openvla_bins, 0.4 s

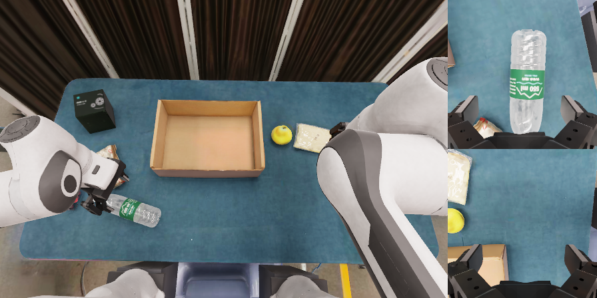R 249 42 561, -1 37 93, -4 93 -37, 85. L -304 129 694, 14 51 85, -27 85 -46, 85. Camera 855, 1 -36 -93

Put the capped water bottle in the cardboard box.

128 128 128 128 128 128 255 124 135 137 125 131 130 255
